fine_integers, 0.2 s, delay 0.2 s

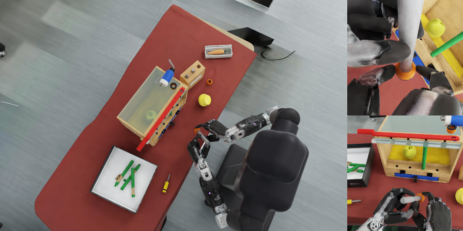R 311 -71 94, 86 28 -42, 50 -62 60, 31, tips 19 12 141, 21 68 146, 4 36 87, -12 31 84, -31 30 83. L 283 -48 149, 4 -90 44, 88 24 41, 14, tips 14 25 139, 12 63 144, 15 37 84, 30 31 80, 47 27 75. Camera 324 192 1409, 10 -21 -97, -91 -42 0
31129,-7133,9377,21459,12338,15475,3088,1919,1188,14148,2098,6765,14594,424,3598,8744,-1215,3086,8427,-3072,3024,8252,28335,-4820,14921,9776,6279,-9429,1425,1371,2455,13918,1235,6296,14409,1455,3701,8401,2966,3074,7992,4661,2686,7492

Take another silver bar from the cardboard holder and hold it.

28583,-9892,10564,21547,12647,15606,5593,1943,392,14178,2218,7569,14666,425,3598,8744,-1215,3086,8427,-3072,3024,8252,28366,-4840,14946,9758,6287,-9428,0,1372,2430,13924,1232,6258,14397,1455,3701,8401,2966,3074,7992,4661,2686,7492
